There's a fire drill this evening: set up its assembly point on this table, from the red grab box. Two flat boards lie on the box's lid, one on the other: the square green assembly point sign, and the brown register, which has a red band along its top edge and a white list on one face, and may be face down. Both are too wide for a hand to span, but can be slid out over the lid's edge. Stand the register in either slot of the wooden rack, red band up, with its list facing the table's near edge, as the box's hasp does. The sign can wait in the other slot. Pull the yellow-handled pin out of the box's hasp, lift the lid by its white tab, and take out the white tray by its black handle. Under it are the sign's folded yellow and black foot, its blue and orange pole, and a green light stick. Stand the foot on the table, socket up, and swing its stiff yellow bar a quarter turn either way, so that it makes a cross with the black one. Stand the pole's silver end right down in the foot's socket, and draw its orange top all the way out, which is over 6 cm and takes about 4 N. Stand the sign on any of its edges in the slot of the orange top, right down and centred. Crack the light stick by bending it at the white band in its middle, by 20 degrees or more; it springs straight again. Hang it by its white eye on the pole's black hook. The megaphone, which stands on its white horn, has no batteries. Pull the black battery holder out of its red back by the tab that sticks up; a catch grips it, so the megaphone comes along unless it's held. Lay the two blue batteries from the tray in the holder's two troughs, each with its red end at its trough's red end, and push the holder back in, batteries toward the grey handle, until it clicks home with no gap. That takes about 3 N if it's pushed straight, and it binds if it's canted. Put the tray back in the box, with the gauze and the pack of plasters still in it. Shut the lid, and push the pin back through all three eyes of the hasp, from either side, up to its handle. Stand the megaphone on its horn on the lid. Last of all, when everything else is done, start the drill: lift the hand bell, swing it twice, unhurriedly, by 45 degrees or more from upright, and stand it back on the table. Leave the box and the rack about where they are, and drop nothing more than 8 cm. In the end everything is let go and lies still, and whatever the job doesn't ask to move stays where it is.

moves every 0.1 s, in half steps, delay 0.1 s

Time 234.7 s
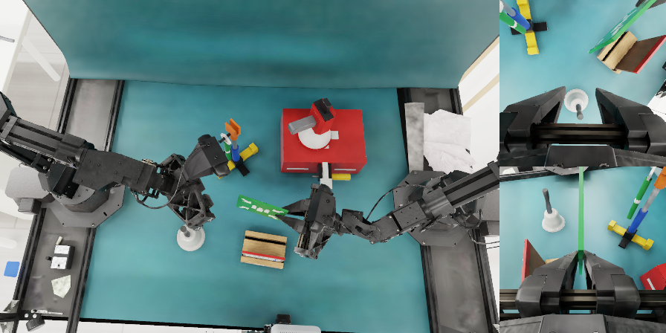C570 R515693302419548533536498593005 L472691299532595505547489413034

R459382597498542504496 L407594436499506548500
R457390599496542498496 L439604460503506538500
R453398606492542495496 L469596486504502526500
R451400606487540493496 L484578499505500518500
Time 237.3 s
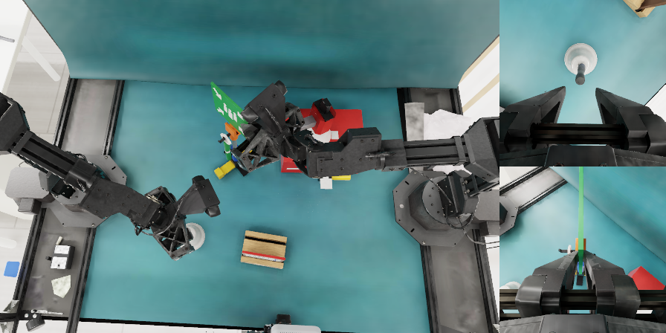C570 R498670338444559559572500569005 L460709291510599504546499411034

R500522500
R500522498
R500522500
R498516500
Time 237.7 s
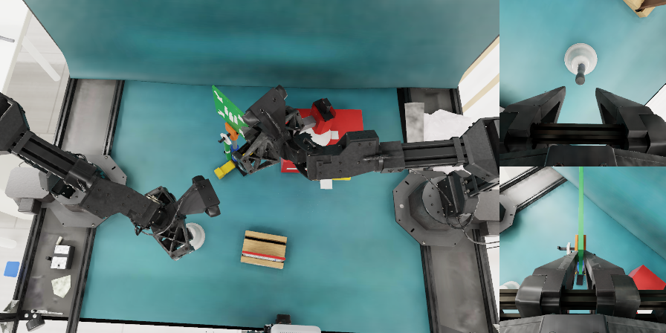C570 R498673338444559559572500569005 L460709291510599504546499411034

R498516502
R498514502
R498510502
R500508500
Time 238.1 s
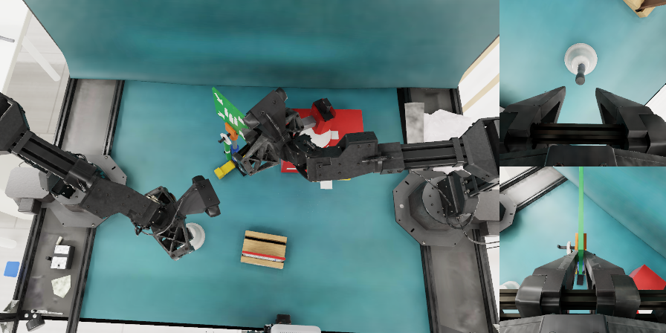C570 R498674338444559559572500569005 L460709291510599504546499411034

R500508502
R500506502
R500506502
R500506502
hold
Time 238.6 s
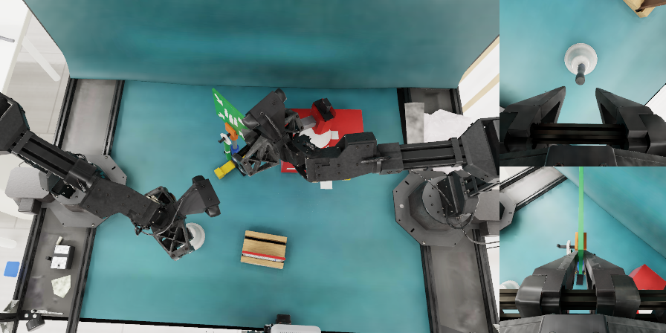C570 R498674338444559559572500569005 L460709291510599504546499411034

hold
hold
hold
R500500500500500500528
R500500500500500500528
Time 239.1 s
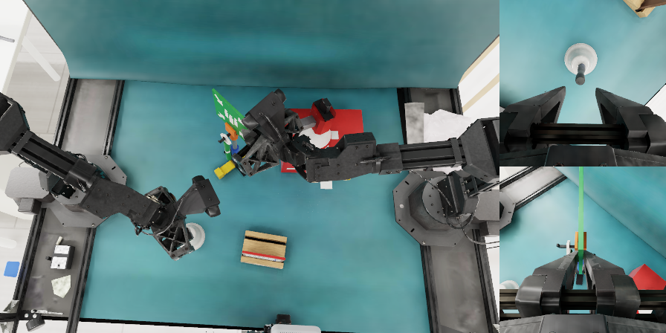C570 R498675338444559559572499569012 L460709291510599504546499411034

R517478485498500502520
R534458466
R547444432
R552438410
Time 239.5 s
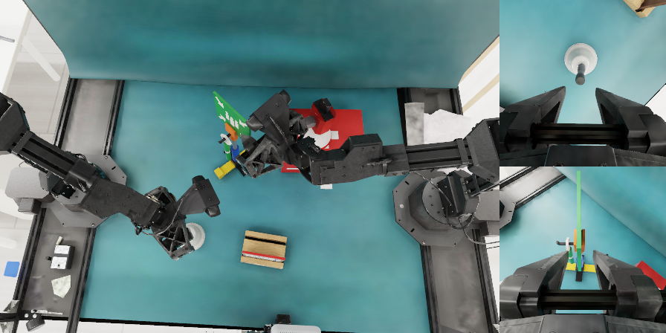C570 R502670334445559559573499569032 L460709291510599504546499411034

R538460385
R523476378
R517482372
R515480373
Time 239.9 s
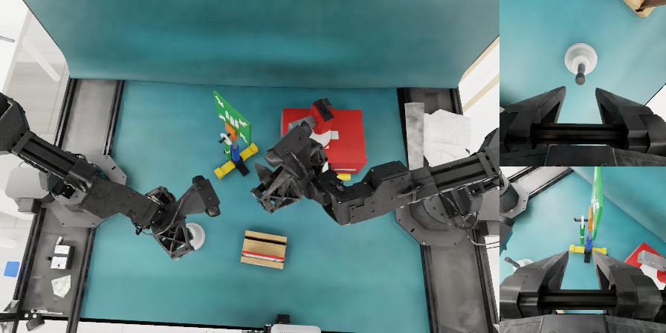C570 R508666313444559558572500569032 L460709291510599504546499411034

R516484387
R515484401
R509490431
R507494453
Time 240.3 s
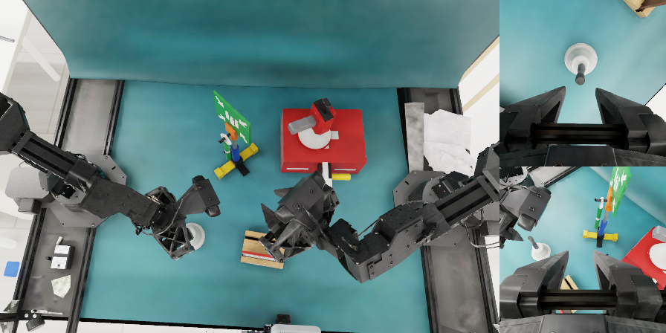C570 R511665293444559558572499570032 L460709291510599504546499411034

R501496480
R499494490
R498492498
R498492498
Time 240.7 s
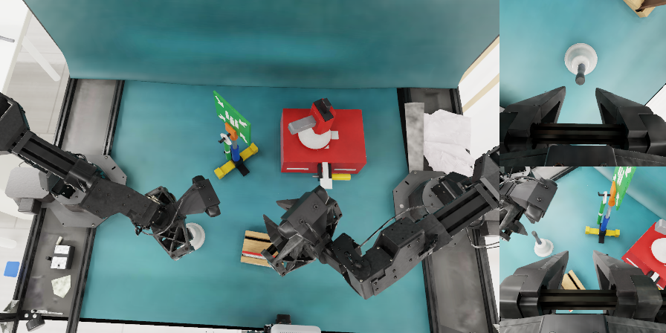C570 R511665292444559559572499569032 L460709291510599504546499411034

R498492498
R498492498
R500492496
R500496498
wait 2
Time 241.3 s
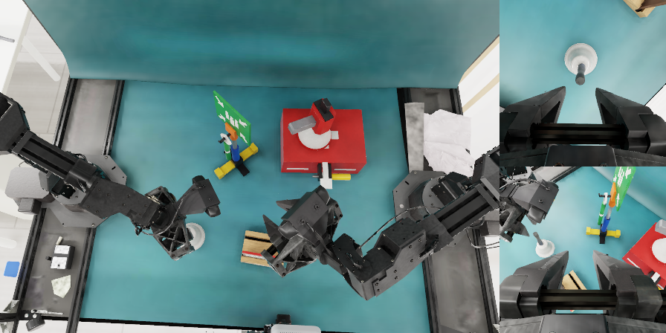C570 R511664291444559558572500569032 L460709291510599504546499411034

hold
L502520504
L505540508502500500500
L507556510
L507560510
L505548508
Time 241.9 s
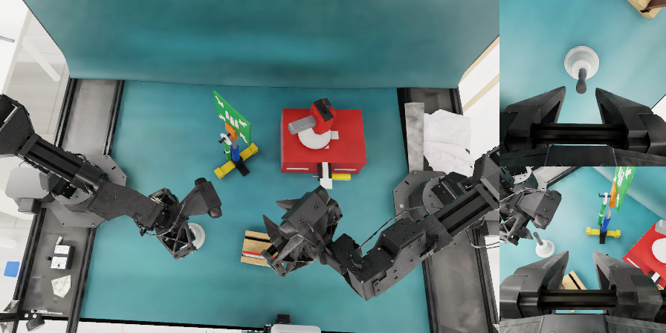C570 R511664292444559559572500569032 L460717292510599505546500411034

L504534506
L502518500
L498510498
L498504498
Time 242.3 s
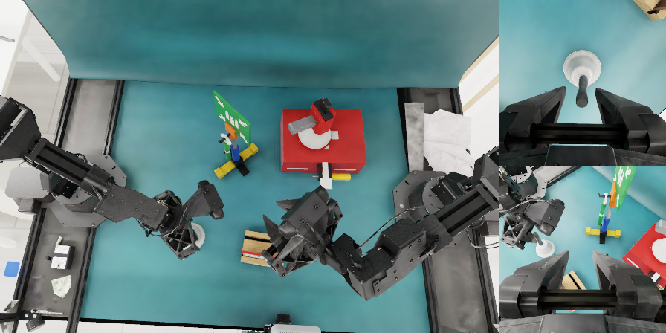C570 R511664291444559558572500569032 L461720292510599505546500411034

L498504498
L498504498500500500466
L498502498500500500466
L498502498500500500481
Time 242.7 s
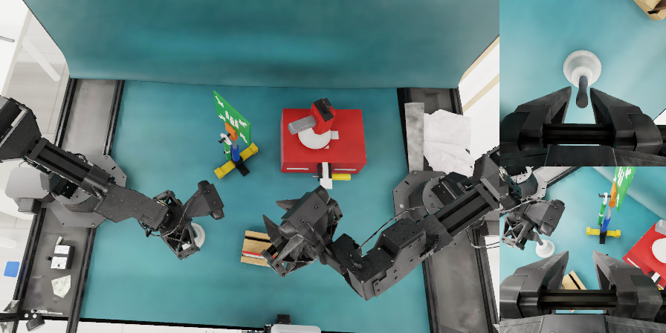C570 R511664291444559558572500569032 L461721292510599505545500411012

L498502498500500500489
L498502498500500500489
L498502498500500500489
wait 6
L504476498500500498490
L506452498498500496490
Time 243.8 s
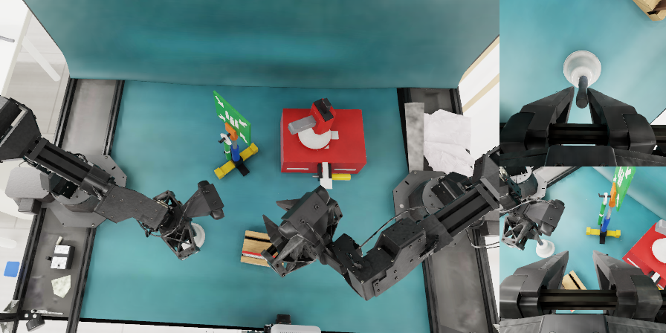C570 R511664291444559558572500569032 L461721292510599505546500411012

L508426497
L510406497496498494490
L518402503503500484490
L527404510510500473490
